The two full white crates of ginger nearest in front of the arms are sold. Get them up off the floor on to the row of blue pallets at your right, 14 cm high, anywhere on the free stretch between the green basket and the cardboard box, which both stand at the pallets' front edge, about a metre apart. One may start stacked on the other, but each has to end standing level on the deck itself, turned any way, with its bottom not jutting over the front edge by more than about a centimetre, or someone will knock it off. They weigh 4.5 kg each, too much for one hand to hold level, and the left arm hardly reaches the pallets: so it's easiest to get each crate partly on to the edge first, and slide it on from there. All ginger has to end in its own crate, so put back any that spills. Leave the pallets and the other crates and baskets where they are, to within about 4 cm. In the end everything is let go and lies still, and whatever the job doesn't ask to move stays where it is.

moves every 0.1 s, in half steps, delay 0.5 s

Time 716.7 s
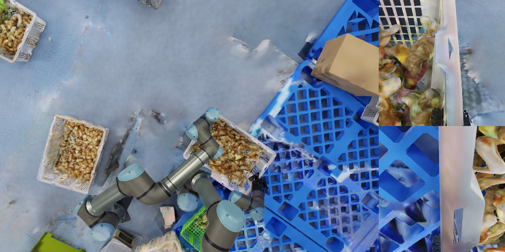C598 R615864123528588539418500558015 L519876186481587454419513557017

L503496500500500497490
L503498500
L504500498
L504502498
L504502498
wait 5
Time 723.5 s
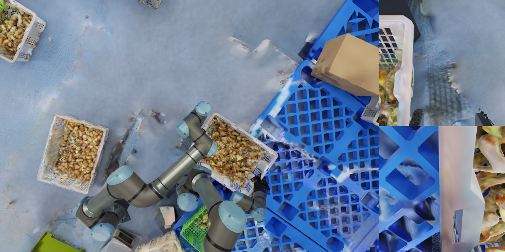C598 R619864121530588538418503557015 L507856193483586453419515557048

R515496489 L474490515
R515496489498500496490 L474490515
R513496489 L477492515
R513496489 L475492514
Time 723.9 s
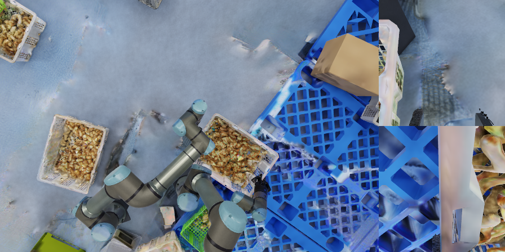C598 R620864120530588537418504558016 L503855196483586453419515557048

R514496488 L475494514
R514496488 L475494514
R514498488 L477494515
R514498488 L475492514
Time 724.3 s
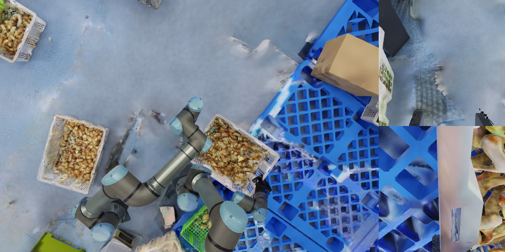C598 R621864120531588537419505558016 L498854199483586453419515557048

R514498488 L474492515
R514496488 L474494515
R514496488 L477494515
R514498488 L477494515
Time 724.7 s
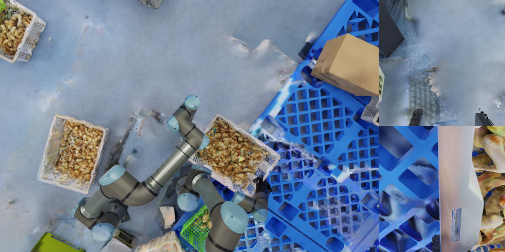C598 R622864119531588537418505558016 L494854201483586453419515557048

R514498488 L475494514
R515498486 L474494515
R515498486 L475494514
R512498487 L477496515
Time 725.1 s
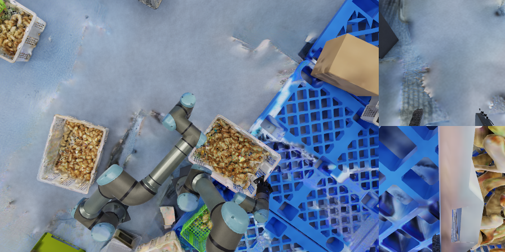C598 R624864118531588537418505558016 L489854204483586453419515557048

R512498487 L478494513
R511496488 L483496510
R513496489 L486496509
R511498491 L486494509
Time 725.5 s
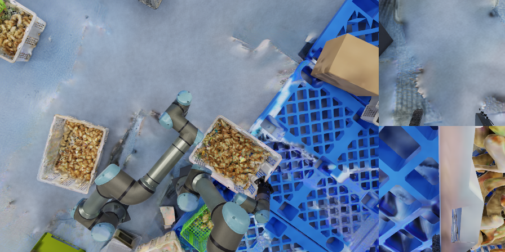C598 R625864117531588537418505558016 L485854206483586453419515557048

R513498489 L485494511
R510498490500502500490 L484496508
R510496490 L486496509
R510496490 L487496508
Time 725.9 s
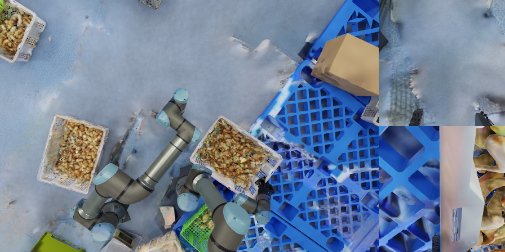C598 R626864116531588537418505558016 L481854208483586452419515557048

R510496490 L490494507
R510498490 L491496506
R510498490 L491496506
R511498491 L491496506
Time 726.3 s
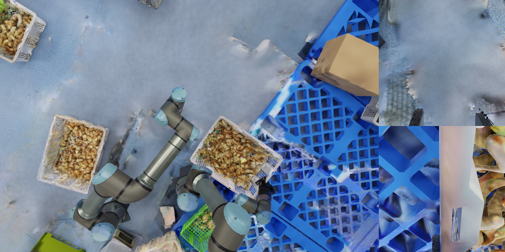C598 R627864116531588537419504558016 L478853210483586452419515557048

R511496491 L491496506
R510496490 L494496505
R509498492 L494496505
R510498490 L495498504
